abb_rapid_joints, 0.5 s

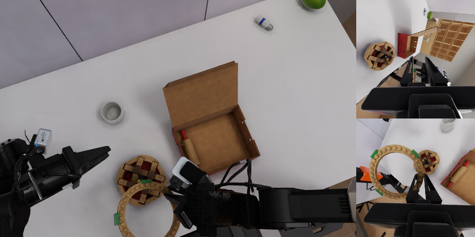R joints 70 102 -81 22 -12 38, 188 64 174, 42 59 -69, 51 -78 -36, 15. L joints -3 98 -76 38 -61 -37, 315 165 201, 17 -89 -42, 19 -39 90, 28. Camera 171 51 843, 24 -9 -97, -36 -93 0
T_ROB_R: MoveAbsJ [69.9,101.9,-80.7,21.7,-12.0,38.3], vmax, fine, tool0;
T_ROB_R: g_MoveTo 15.1;
T_ROB_L: MoveAbsJ [-3.2,97.8,-76.3,38.0,-61.2,-36.6], vmax, fine, tool0;
T_ROB_L: g_MoveTo 28.1;

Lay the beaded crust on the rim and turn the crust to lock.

T_ROB_R: MoveAbsJ [62.6,119.3,-107.3,43.6,-7.6,13.6], vmax, fine, tool0;
T_ROB_R: g_MoveTo 0.0;
T_ROB_L: MoveAbsJ [-3.8,100.1,-83.2,52.0,-52.7,9.6], vmax, fine, tool0;
T_ROB_L: g_MoveTo 28.7;
